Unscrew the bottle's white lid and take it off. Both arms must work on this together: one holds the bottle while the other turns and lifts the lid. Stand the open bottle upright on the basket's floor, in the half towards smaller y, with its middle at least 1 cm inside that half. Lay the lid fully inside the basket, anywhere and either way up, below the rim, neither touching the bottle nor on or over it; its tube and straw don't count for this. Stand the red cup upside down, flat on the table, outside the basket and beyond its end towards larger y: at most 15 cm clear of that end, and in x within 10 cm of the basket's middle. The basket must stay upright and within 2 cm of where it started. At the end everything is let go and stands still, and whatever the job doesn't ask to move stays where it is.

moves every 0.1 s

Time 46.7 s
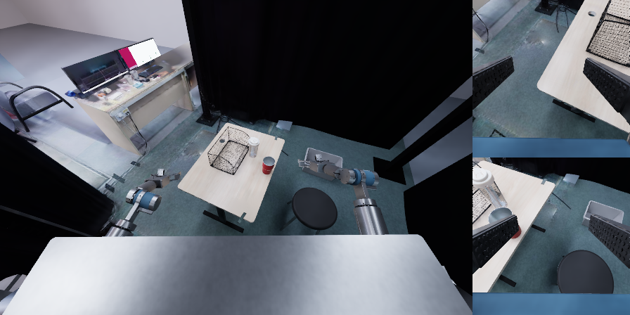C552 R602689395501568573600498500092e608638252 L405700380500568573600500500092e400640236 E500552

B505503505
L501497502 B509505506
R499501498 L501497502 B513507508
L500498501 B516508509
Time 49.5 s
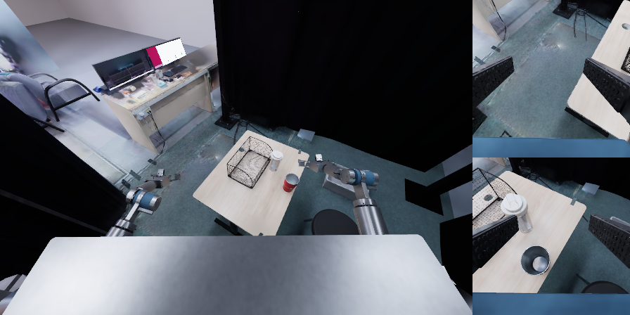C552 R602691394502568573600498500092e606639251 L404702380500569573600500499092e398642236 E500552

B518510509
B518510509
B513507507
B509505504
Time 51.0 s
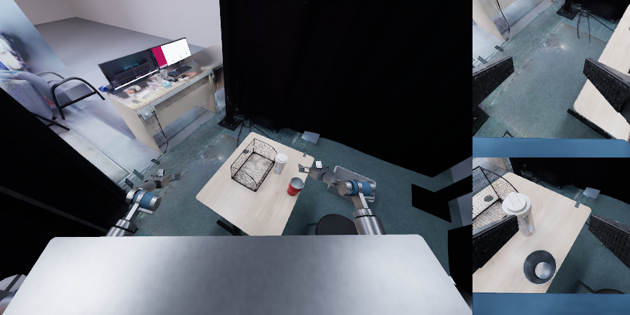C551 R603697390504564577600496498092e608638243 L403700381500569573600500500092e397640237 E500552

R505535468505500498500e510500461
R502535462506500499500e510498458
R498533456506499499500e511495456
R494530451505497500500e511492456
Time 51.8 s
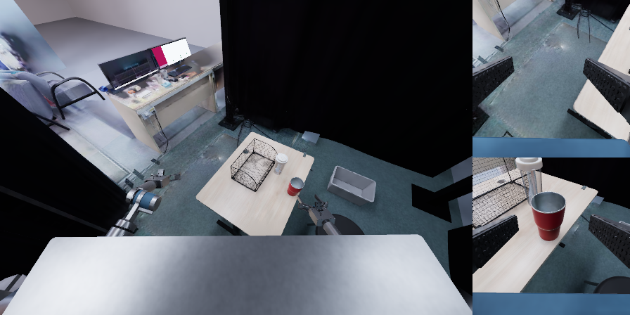C551 R598719353497551586600498505092e616633210 L403700381500569573600500500092e398640237 E500552

R490507468502497502500e506491480
R495504481501498502500e503495488
R498502492e502498496
hold
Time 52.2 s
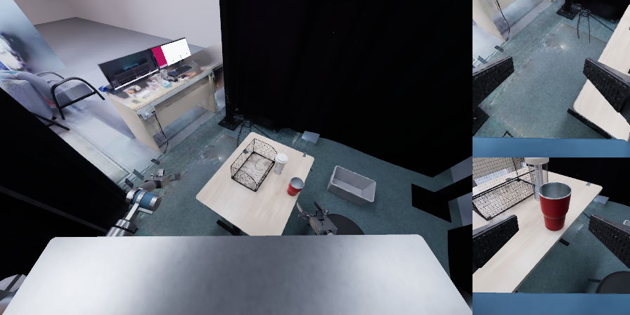C551 R596721345494550587600500507092e618631205 L403700381500569573600500500092e398640237 E500552

hold
hold
hold
R500504504502500500500 L501500500500497493500
R500508507504500500500 L501500501500495486500
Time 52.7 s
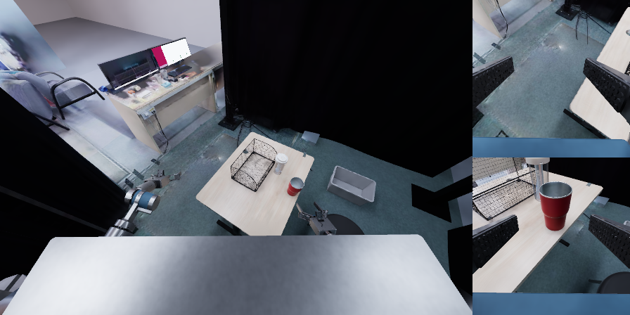C551 R596723345493548587600500507092e617631206 L403700381503569573600493502092e397640237 E500552

R499510507504500500500 L500500501500495486500
R500510509504501500500 L500499500500496487500
R499508510505500501500 L500499500499496487500
R499508509505500501500 L501500500499496488500
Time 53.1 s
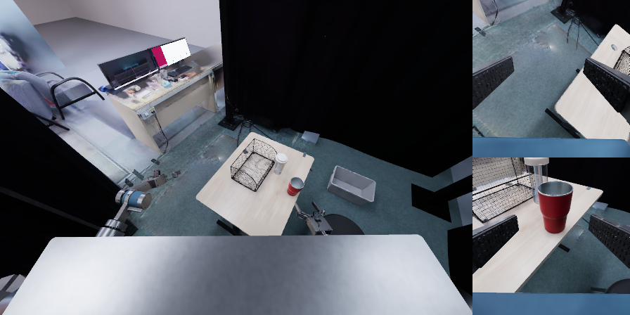C551 R596727349494542590600500507092e612635212 L404700381512568573596473509092e393639236 E500552

R500509509504500500500 L500500500499496488500
R498509510504500500500 L500500500498495487500
R499509510505500500500 L500500500498495488500
R499508509505500501500 L501500500498496488500
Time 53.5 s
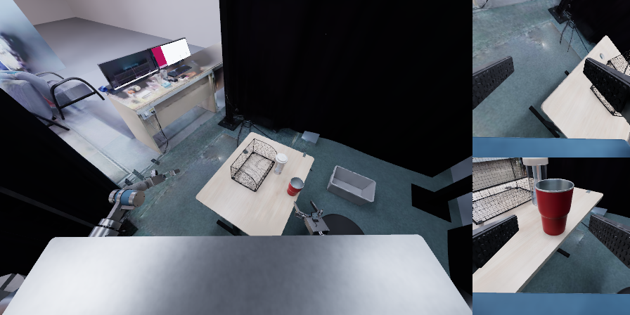C551 R596732352494536593600500507092e608637220 L404700381519566572588456517092e389639237 E500552

R499508509505500501500 L500500500497496488500
R500509509505500500500 L500499500497496488500
R498508511504500500500 L500498500497496488500
R499509509504500500500 L500499500497497488500
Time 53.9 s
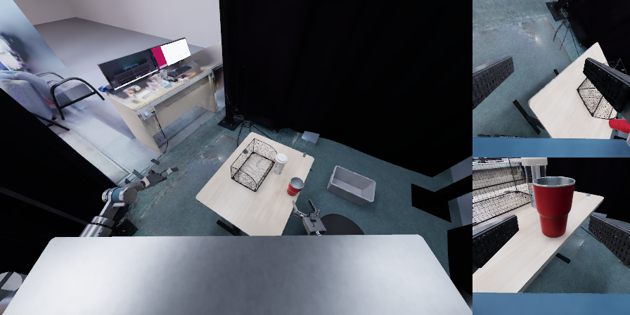C551 R596736355494530595600500507092e604640232 L404700381527565571578442524092e385638238 E500552

R499508510505500501500 L500500501496497488500
R498507511505500501500 L500500500496496488500
R498507510505499500500 L500499500496496489500
R499510509504499500500 L500501500495496489500
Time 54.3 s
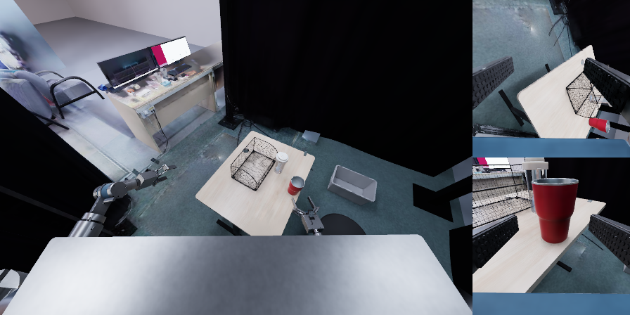C551 R600733358493523597600500507092e605639246 L408695380534564568565431532092e385635240 E500552

R500508505 L500500501497498493500
R500507505502500501500 L500501501498499495500
R499506507504500501500e500519499 L500500500497498493500
R499508505503500500500e494510523 L500502500497498493500
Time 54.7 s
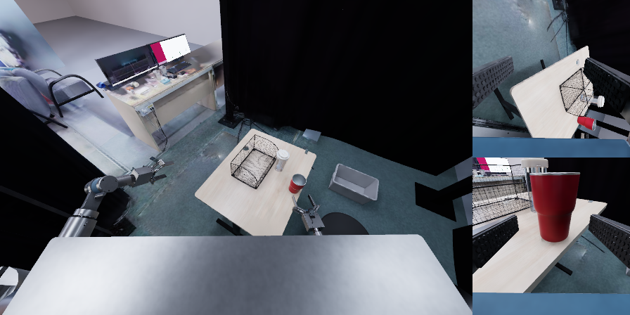C551 R596733363493520598600500507092e600641249 L404691382538564567558427536092e379637245 E500552

R499507504502500500500 L500501500497498494500
R497503508503500501500 L500500500496498494500
R499507505503500500500 L500502500497498494500
R500506504 L500501501498498495500
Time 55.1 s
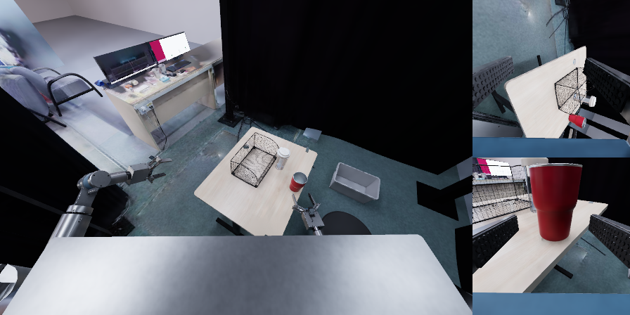C552 R596730361494516598600500507092e599640253 L405686381543563565550424542092e376637245 E500552

R500505504502500500500 L500501500497499496500
R499503504e499512498 L500499500497499496500
R500505503501500501500 L500501501498499496500
R500504502502500501500 L500500501498499497500
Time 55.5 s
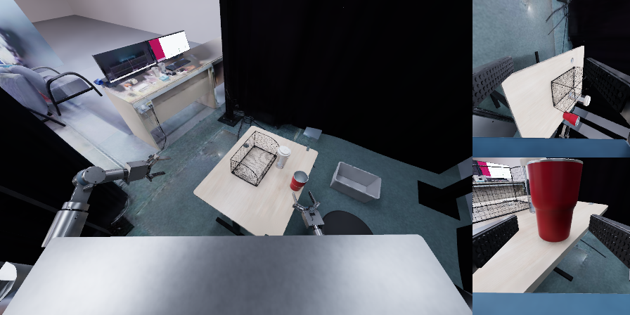C552 R596729363493514599600500507092e600641253 L405683379545563563543422546092e377637245 E500552

R500504502 L500501500498499497500
R499504502e496504506 L500500500499499497500
R499503501
R499502503502500500500 L500501500499499498500
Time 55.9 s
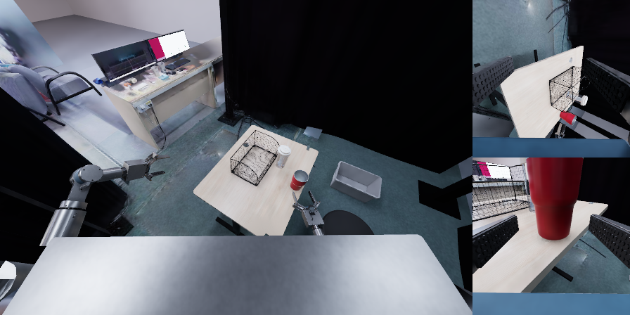C552 R595725365493513599600500507092e598638256 L404678381547562563540422548092e375633248 E500552

R500502503e498511500 L500501500498499497500
R499504502502500500500 L500502500498500497500
R499503502 L500499501498499497500
R500504502 L500500501498499498500
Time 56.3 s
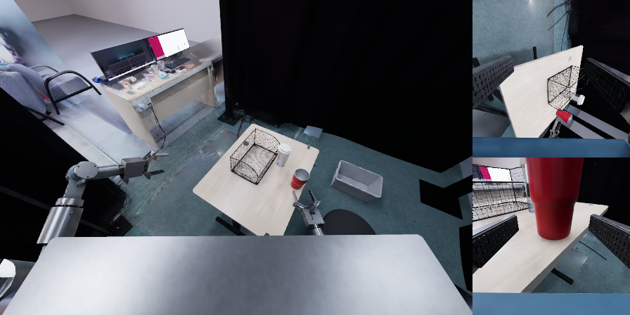C552 R599723367493511599600499507092e602638257 L407674381548562562535422551092e378633250 E500552

R500503502501500501500 L500500500498499498500
R499503503502500501500 L500500500498499497500
R499504502
R500502501
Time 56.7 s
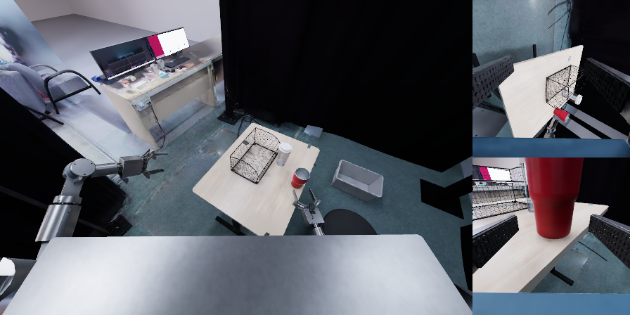C552 R600722368493509599600500507092e603639258 L409673381549562561532422553092e379633251 E500552

hold
hold
hold
R500500506
R500499512
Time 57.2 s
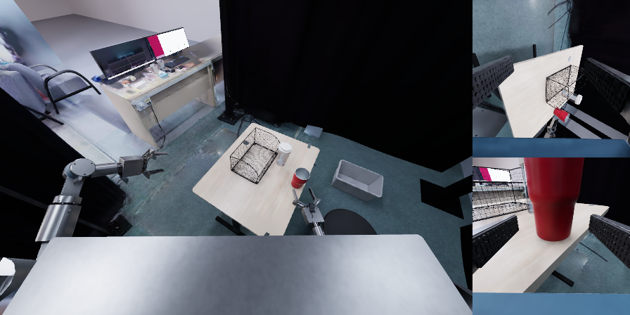C552 R600722370493509599600500507092e603639259 L409673381549562561532422553092e379633251 E500552

R500499514
R500500509
R499501509502500500500
R499501512
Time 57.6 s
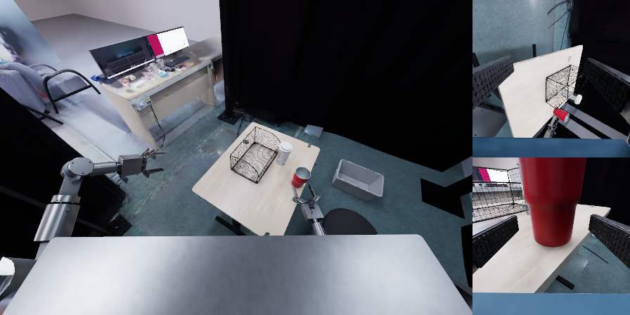C552 R601720374493509599600500507092e603638261 L409671381550562561532422553092e379632252 E500552

R499503514502500500500
R500501509e501510502
R499503508502500500500
R499502512 L500497500
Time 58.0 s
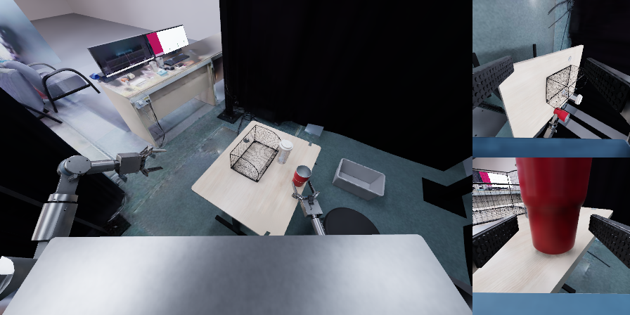C552 R594717377494506600600500506092e595638261 L403668381550562560533422553092e371633253 E500552

R499503514502500501500 L500498500
R499501509e501509503 L500495499
R499503506 L500497500
R499501508 L500496500
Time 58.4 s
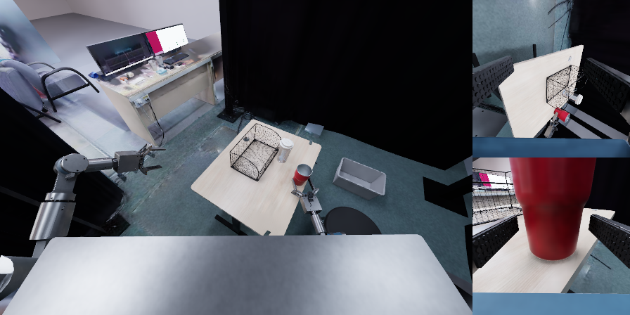C552 R593716380495504600600500505092e593640262 L402668382551562560533422553092e368634255 E500552

R499500506500500500460 L500496500
R500501502500500500460 L500497500
R500500500500500500460 L500497500
R500500500500500500460 L500498500
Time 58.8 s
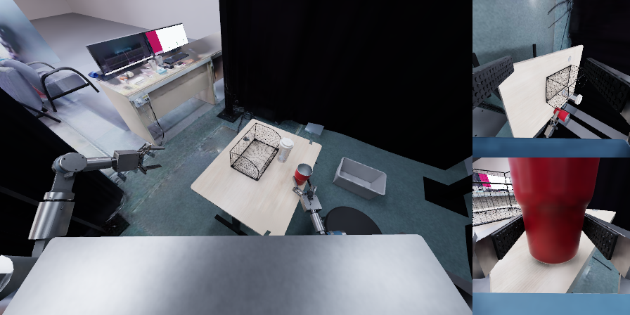C552 R596714381494504600600500506074e598638263 L406665380550562561533422553092e372633252 E500552

R500500500500500500460
R500500500500500500460
R500495499
R500489498
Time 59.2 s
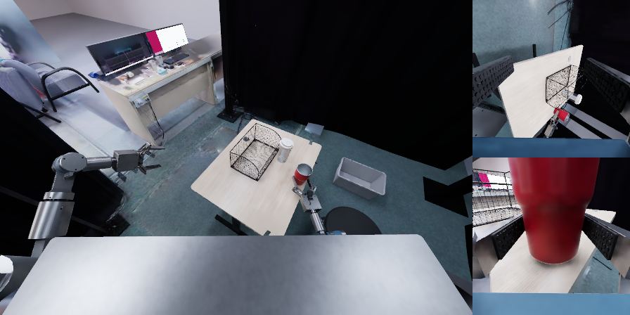C552 R596714381494504600600500506074e597638263 L406665380550562561533422553092e372633252 E500552

R500484499
R500486499e524515441
R500487497e528522429 Le498507501
R501486492e519514443 L500506500
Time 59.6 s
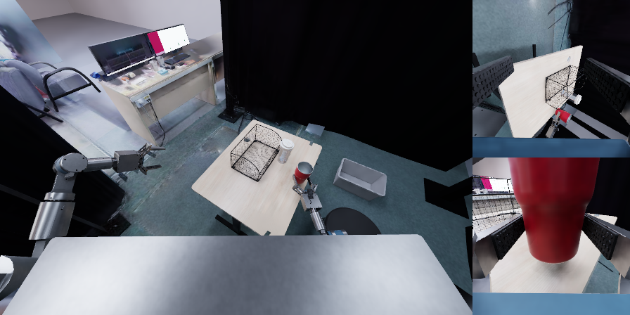C552 R592711381495504600600501505074e599643248 L402667382551562560533422553092e368634255 E500552

R504487491e511505463 L500503500
R502491493e507503476
R502489495
R502489494
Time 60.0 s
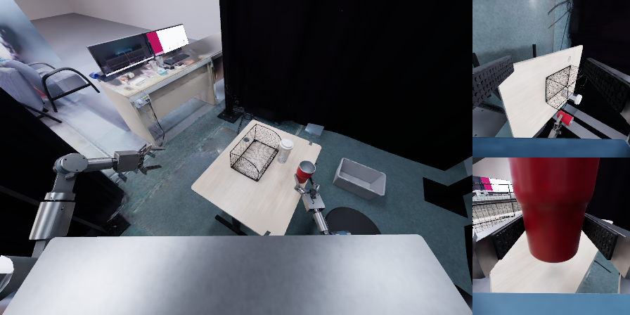C552 R592705379495504600600501505074e602643238 L402667382551562560533422553092e368634255 E500552

R501488493
R502489494
R502489495
R502488494
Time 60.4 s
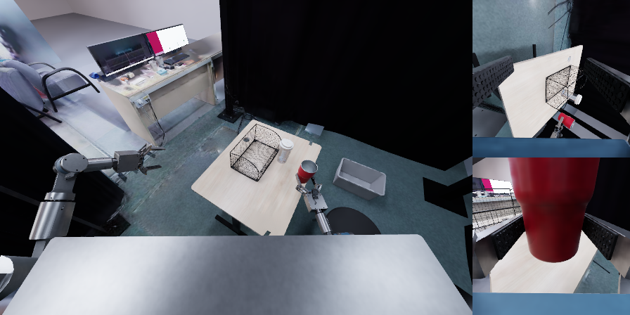C552 R592701376495504600600501505074e605643231 L402667382551562560533422553092e368634255 E500552

R502487494
R502489495
R502490494
R502488494
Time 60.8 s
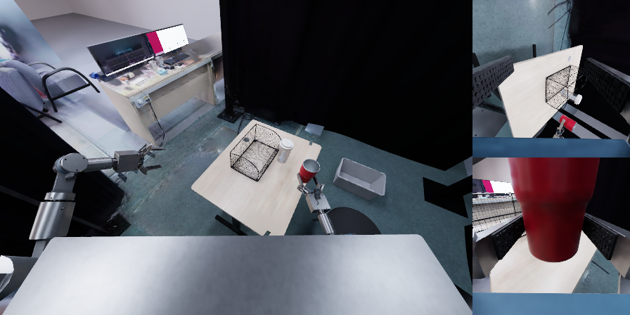C552 R592696374495504600600501505074e607642225 L402667382551562560533422553092e368634255 E500552

R502487494
R501488495
R501488495
R502488494
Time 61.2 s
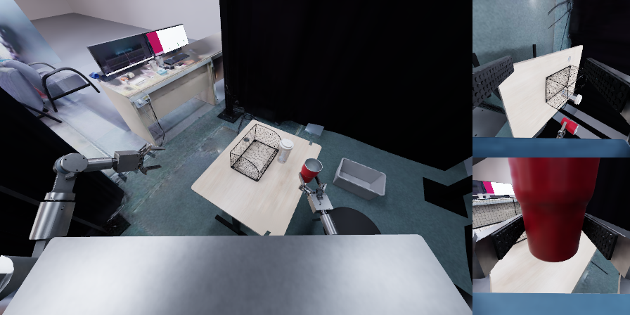C552 R593691372495504600600501505074e608641219 L402667382551562560533422553092e368634255 E500552

R503487494
R502489495
R502490494
R502487494
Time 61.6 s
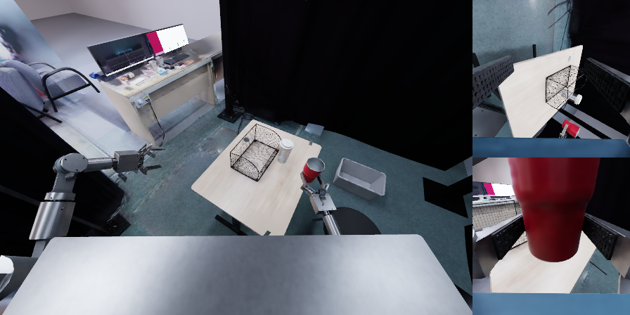C552 R593686369495504600600501505074e610639215 L402667382551562560533422553092e368634255 E500552

R502487494
R501488495
R502489495
R502487494
